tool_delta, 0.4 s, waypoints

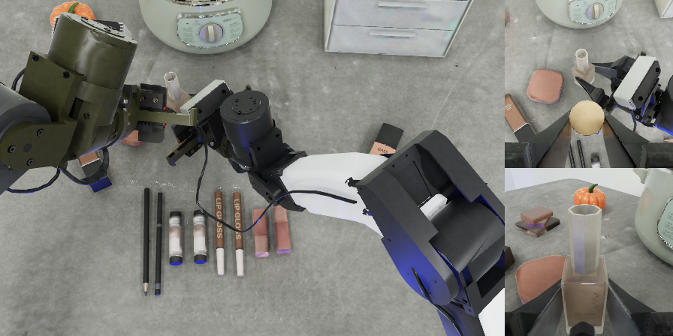R -115 629 453, -69 30 66, 69 0 72, 31. L -132 473 340, 12 75 65, 99 -3 -15, 24. Camera 703, 0 88 48, 100 0 0

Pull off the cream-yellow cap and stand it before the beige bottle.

R482506517497499502469 L499495500502500500476
